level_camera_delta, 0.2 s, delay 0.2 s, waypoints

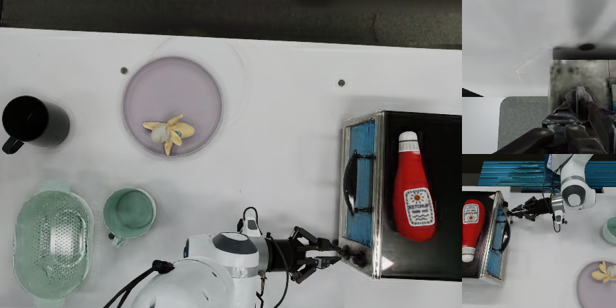R 304 980 -199, 93 37 -5, 5 1 100, 15. Camera 1054, 4 100 5, 100 -4 0

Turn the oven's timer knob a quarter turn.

R499502503510503500485
